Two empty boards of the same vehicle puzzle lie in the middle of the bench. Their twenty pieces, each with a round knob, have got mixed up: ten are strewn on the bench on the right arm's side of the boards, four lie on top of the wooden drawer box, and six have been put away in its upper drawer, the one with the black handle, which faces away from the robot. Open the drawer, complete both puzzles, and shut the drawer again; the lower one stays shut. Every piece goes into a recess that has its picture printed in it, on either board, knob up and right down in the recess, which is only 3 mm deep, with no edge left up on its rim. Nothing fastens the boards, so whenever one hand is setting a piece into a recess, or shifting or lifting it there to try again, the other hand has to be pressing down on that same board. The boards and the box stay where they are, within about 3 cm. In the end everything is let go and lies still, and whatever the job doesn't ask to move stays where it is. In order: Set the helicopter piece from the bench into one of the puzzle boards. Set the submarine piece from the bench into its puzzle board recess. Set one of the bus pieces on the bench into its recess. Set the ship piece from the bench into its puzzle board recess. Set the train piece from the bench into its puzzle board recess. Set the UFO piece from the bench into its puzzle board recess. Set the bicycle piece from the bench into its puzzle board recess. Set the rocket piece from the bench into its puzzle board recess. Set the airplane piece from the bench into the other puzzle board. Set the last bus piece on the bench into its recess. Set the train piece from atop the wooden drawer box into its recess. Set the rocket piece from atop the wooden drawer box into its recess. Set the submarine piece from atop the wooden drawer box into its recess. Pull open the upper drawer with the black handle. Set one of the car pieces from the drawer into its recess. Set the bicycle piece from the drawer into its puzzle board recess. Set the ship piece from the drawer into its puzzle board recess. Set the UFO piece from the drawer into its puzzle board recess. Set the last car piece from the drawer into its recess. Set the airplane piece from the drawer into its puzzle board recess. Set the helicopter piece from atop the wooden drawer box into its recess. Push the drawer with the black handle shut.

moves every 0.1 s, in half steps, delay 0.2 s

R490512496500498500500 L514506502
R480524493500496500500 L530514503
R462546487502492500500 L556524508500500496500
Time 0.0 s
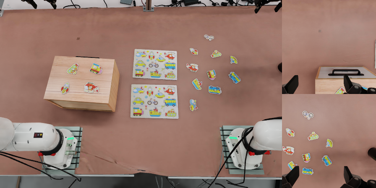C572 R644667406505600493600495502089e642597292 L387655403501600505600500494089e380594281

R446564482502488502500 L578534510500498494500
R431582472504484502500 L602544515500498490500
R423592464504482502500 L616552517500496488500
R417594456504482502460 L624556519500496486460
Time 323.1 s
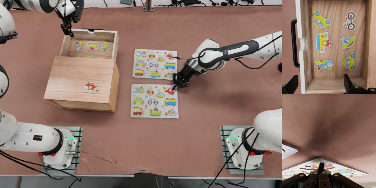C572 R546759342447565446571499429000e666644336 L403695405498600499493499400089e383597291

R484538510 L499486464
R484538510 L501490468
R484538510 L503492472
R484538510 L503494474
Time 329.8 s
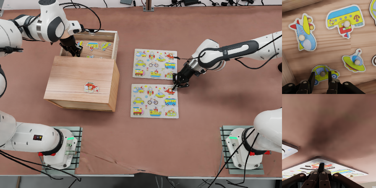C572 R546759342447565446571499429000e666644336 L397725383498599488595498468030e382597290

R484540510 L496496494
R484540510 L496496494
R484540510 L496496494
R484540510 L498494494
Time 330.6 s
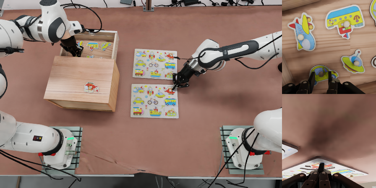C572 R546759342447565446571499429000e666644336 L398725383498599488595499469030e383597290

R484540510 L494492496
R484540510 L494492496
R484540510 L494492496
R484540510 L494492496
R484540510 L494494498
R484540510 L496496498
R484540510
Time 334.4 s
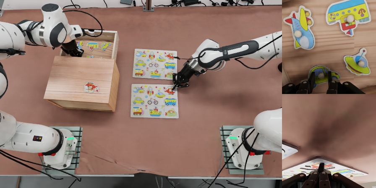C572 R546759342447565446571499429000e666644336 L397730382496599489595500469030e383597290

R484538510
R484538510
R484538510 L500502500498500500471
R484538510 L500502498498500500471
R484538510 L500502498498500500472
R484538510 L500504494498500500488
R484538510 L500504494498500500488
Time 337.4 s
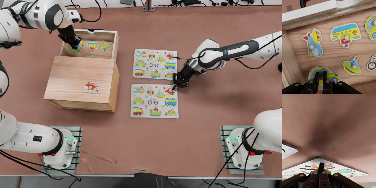C572 R546759342447565446571499429000e666644336 L398713392496599488595501469013e383597291

R484538510 L601436411
R484540510 L611458399
R484540510 L613476389
R484540510 L609482387500498494490
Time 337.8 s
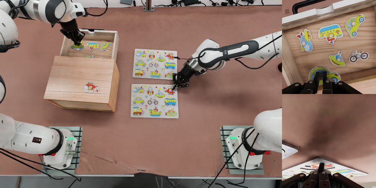C572 R546759342447565446571499429000e666644336 L409701387494599488595502469012e384596285

R484540510 L605484387500498494490
R484540510 L603482389502498494490
R484540510 L603482391502498494490
R484540510 L601480393502498492490
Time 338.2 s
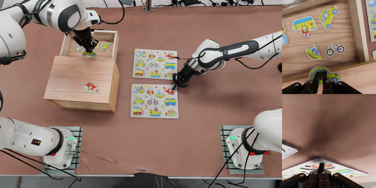C572 R546759342447565446571499429000e666644336 L429701373493599487595502469012e387594279

R484540510 L601482395504498492490
R484540510 L599482397504498492490
R484540510 L599484399504498494490
R484540510 L599484399504498494490
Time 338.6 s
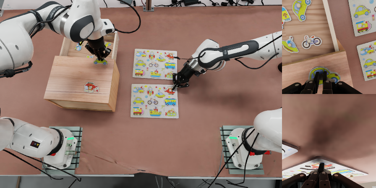C572 R546759342447565446571499429000e666644336 L446701360494599487595502469012e389593274

R484540510 L599484401502498494490
R484540510 L599484403502498492490
R484540510 L599484405502498492490
R484540510 L601484409502498492490
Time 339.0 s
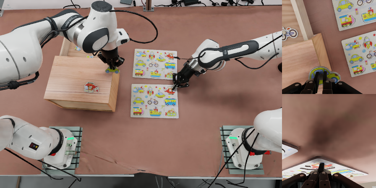C572 R546759342447565446571499429000e666644336 L462701347494599488595502469012e391593272

R484540510 L605490411502498494490
R484540510 L608496413500498494490
R484540510 L602526423498500494490
R484540510 L594554435498500494490
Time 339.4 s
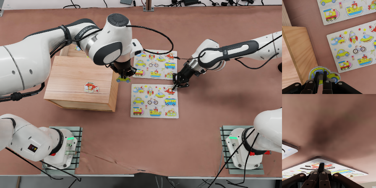C572 R546759342447565446571499429000e666644336 L477700334494599490595502469012e393594271

R484540510 L567590458496500494490
R484540510 L543614475
R484540510 L520630491
R484540510 L506636496
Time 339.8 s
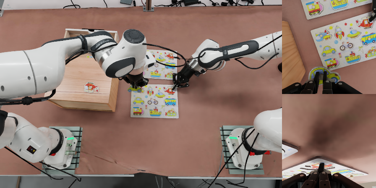C572 R546759342447565446571499429000e666644336 L489708326496599489595500469012e398595274

R484540510 L500634494
R484540510 L500628494
R484540510 L498614494
R484540510 L498602496
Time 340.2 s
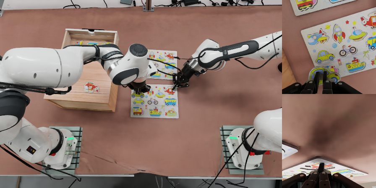C572 R546759342447565446571499429000e666644336 L491733325497599487595499469012e406601286

R484540510 L498582498e521528545
R484540510 L498568500e515524536
R484540510 L498548500
R484540510 L498534502
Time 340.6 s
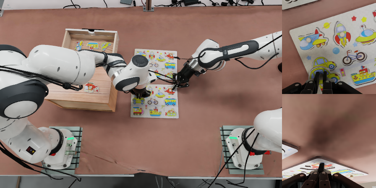C572 R546759342447565446571499429000e666644336 L491749324496599487595500469012e412606294

R484540510 L498520504
R484540510 L498510508
R484540510 L498502508
R484540510 L500498508
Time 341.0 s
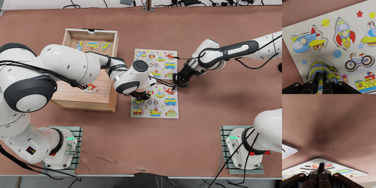C572 R546759342447565446571499429000e666644336 L491756323496599487595500469012e414610298

R484540510 L500492508
R484540510 L500490508
R484540510 L500488508
R484540510 L500488508
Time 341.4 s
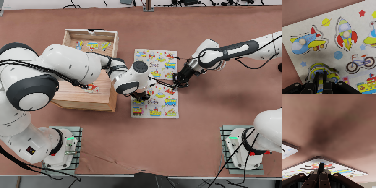C572 R546759342447565446571499429000e666644336 L491757323496599487595500469012e415611298

R484540510 L500488508
R484540510 L498488506
R484540510 L496488504
R484540510 L494490504
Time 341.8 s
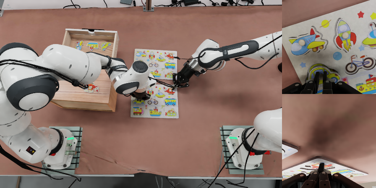C572 R546759342447565446571499429000e666644336 L492757324497599488595499469012e415611298

R484540510 L494490502
R484540510 L494490502
R484540510 L494490502
R484540510 L494490502
R484540510 L494490502
R484540510 L494490502
R484540510 L494490500
R484540510 L494490498
R484540510 L494492496
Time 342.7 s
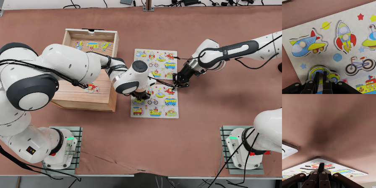C572 R546759342447565446571499429000e666644336 L492757325497599488595499469012e414611299

R484540510 L494494494
R484540510 L494496492
R484540510 L494496492
R484540510 L494496492
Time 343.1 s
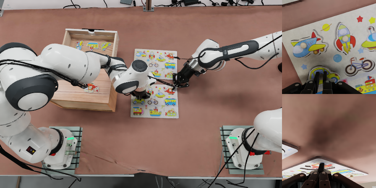C572 R546759342447565446571499429000e666644336 L492756325498599489595499470012e414610298

R484540510 L492496494
R484540510 L492498496
R484540510 L494498498
R484540510
R484540510
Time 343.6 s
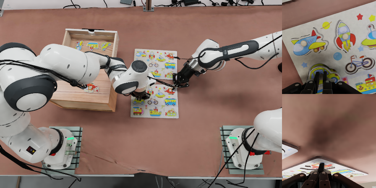C572 R546759342447565446571499429000e666644336 L491756325497599489595499469012e414610298

R484540510
R484540510
R484540510 L498506500502498502490
R484540510 L498510500
R484540510 L498512500
R484540510 L500514500
R484540510 L502514502
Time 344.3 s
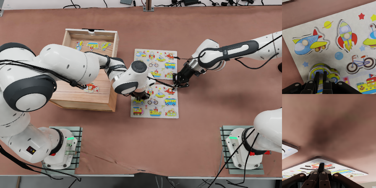C572 R546759342447565446571499429000e666644336 L491756324497599489595500470012e414610298

R484540510 L504514502
R484540510 L506514504
R484540510 L506516504
R484540510 L508516504
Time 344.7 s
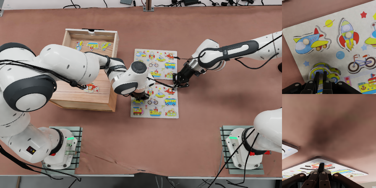C572 R546759342447565446571499429000e666644336 L490757324496599489595500470012e414610298

R484540510 L508516504
R484540510 L508516504
R484540510 L508518504
R484540510 L508518504
R484540510 L508518504
R484540510 L508518502
R484540510 L508518502
R484540510 L508518502
R484540510 L508518500
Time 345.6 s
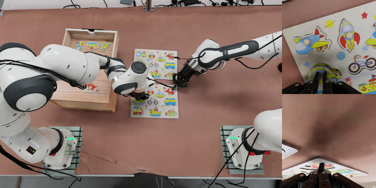C572 R546759342447565446571499429000e666644336 L490757324497599489595500470012e414610298

R484540510 L508516502
R484540510 L510516502
R484540510 L510516502
R484540510 L510516502
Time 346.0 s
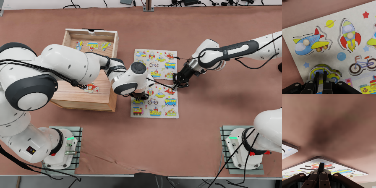C572 R546759342447565446571499429000e666644336 L490758324497599489595500470012e414610298

R484540510 L510514502
R484540510 L510512502
R484540510 L510512502
R484540510 L510510502
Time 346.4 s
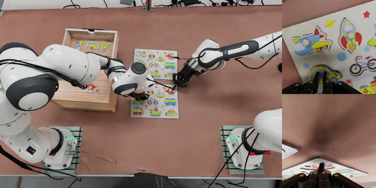C572 R546759342447565446571499429000e666644336 L490759324497599489595500470012e414610299

R484540510 L510510502
R484540510 L510510502
R484540510 L510510502
R484540510 L510510502
R484540510 L512508502
R484538510 L512508504
R484538510 L514506504
R484538510 L516504504
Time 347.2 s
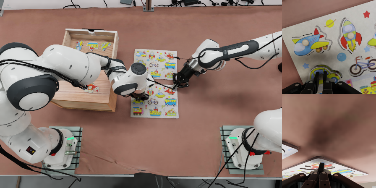C572 R546759342447565446571499429000e666644336 L490759324497599490595500470012e415611298

R484538510 L516504506
R484538510 L516504506
R484538510 L514504506
R484538510 L512504506
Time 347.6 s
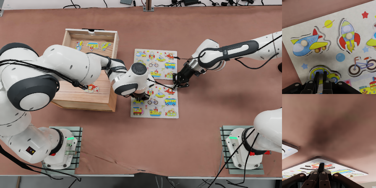C572 R546759342447565446571499429000e666644336 L491759324497599490595500470012e415611299

R484538510 L510504504
R484538510 L510504504
R484538510 L508504504
R484540510 L508502502
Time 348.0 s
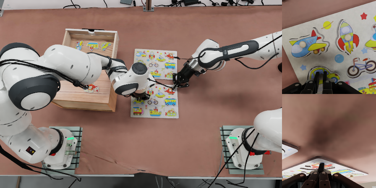C572 R546759342447565446571499429000e666644336 L491759325497599490595500470012e415611299

R484540510 L508502502
R484540510 L508500502
R484540510 L500500500
R484540510
R484540510
R484540510
R484540510
R484540510
R484540510
R484540510
R484540510
R484540510
R484540510
R484540510
R484540510 L500500500500500500518
R484540510 L500500500500500500518
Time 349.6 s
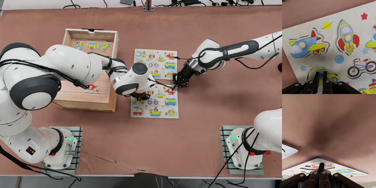C572 R546759342447565446571499429000e666644336 L491760325497599490595500470012e416612299

R484540510 L500500500500500500518
R484540510 L500500500500500500507
R484540510
R484540510
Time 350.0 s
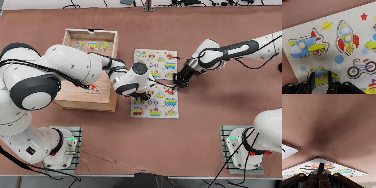C572 R546759342447565446571499429000e666644336 L492760325497599490595500470030e416611299

R484540510
R484540510
R484540510
R484540510
R484540510
R484540510
R484540510
R484540510 L498482500
R484540510 L498464500
R484540510 L496430502
R484540510 L494396500
R484540510 L490358498500502500500
R484540510 L484334498
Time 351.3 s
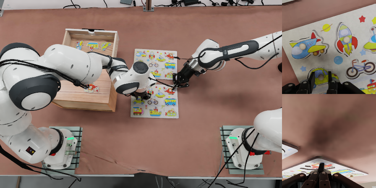C572 R546759342447565446571499430000e666644336 L493756326496599490596501471030e414609297

R484540510 L478322499498508498500
R484542510 L474320499498508498500
R484542510 L474326497498508498500
R484542510 L476332495498508496500
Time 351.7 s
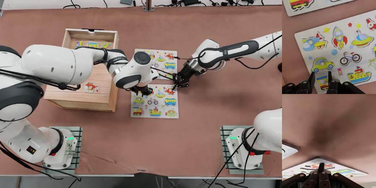C572 R546759342447565446571499430000e666644336 L493733327495599490595502470030e407602288

R484542510 L468342507498508496500
R484542510 L459350519496508496500
R484542510 L445388538496508496500
R484542510 L437422550496506496500
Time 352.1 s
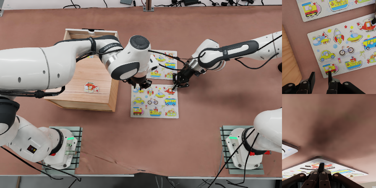C572 R546759342447565446571499430000e666644336 L490709329495599491595502469030e400596278

R484542510 L432452558496506496500
R484542510 L430474560494506496500
R484542510 L430484560494508496500
R484542510 L430488560494508496500
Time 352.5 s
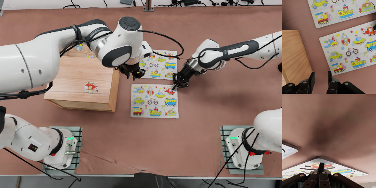C572 R546759342447565446571499429000e666644336 L481700339494599492595503468030e395594274

R484542510 L451488539496506496500
R484542510 L451488539496506496500
R484542510 L449488543496508496500
R484542510 L438488554496508496500
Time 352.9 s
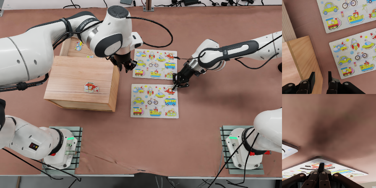C572 R546759342447565446571499430000e666644336 L472700348495599490595502468030e394594276

R484542510 L449488545496508496500
R484542510 L447490549498508496500
R484540510 L447490553498508498500
R484540510 L440492560498508498500
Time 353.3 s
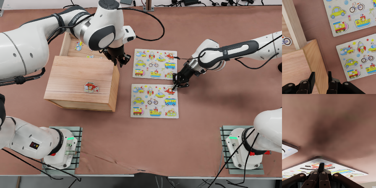C572 R546759342447565446571499430000e666644336 L464700356495599490594501467030e392594277

R484540510 L453494549498508498500
R484540510 L450496555498508498500
R484540510 L448500561498510500500
R484540510 L440500570498510500500
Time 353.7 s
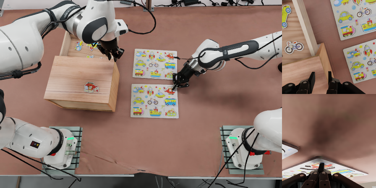C572 R546759342447565446571499430000e666644336 L457699363496599490594501467030e391595279

R484540510 L454500555496508500500
R484540510 L452500559496508498500
R484540510 L450502561496510498500
R484540510 L442500570498510498500
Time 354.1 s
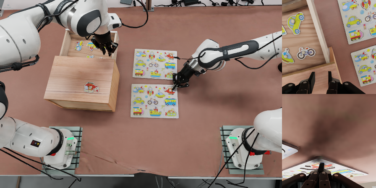C572 R546759342447565446571499430000e666644336 L450699371496599490594501466030e391595281

R484540510 L454500555498508500500
R484540510 L452512555498508500500
R484540510 L452526555496510500500
R484540510 L448536559496510498500
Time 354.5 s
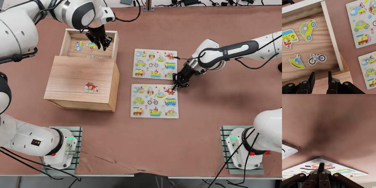C572 R546759342447565446571499430000e666644336 L441699381495599490594501466030e390597286

R484540510 L459558543498510498500
R484540510 L473578525498508498500
R484540510 L490586508500508496500
R484540510 L496570498500508496500
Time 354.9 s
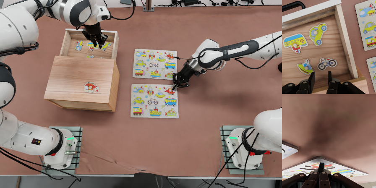C572 R546759342447565446571499430000e666644336 L434706387494599488594501465030e390599292

R484540510 L494558484502508496500
R484540510 L493542476502508498500
R484540510 L493534470504508498500
R484540510 L493528470504508498500
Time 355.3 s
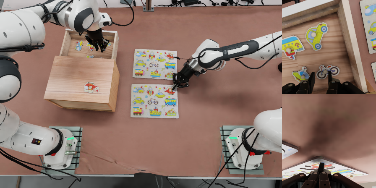C572 R546759342447565446571499430000e666644336 L435717386495599487594500465030e391600296

R484540510 L495518474504508498500
R484540510 L495512478504508498500
R484540510 L495510482504506498500
R484540510 L495510482504506498500
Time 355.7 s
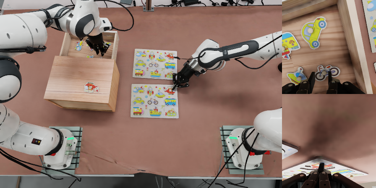C572 R546759342447565446571499430000e666644336 L434721383495599487593500464030e391600296

R484540510 L495512482504506498500
R484540510 L497510482504506498500
R484540510 L496510486504506498500
R484540510 L496510488504506498500
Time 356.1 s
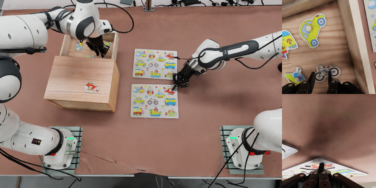C572 R546759342447565446571499430000e666644336 L434723382495599487593500464030e391600296

R484540510 L496506490504506498500
R484540510 L496504490504506498500
R484540510 L498500492504506498500
R484540510 L498500492504506498500
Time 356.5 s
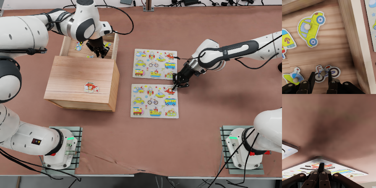C572 R546759342447565446571499430000e666644336 L434724382495599487593500464030e391600296

R484538510 L498498492504506498500
R484538510 L498498492504506498500
R484538510 L498498492504506498500
R484538510 L498500492504506498500
R484538510 L498500492504506498500
R484538510 L496498490
R484538510 L494496492
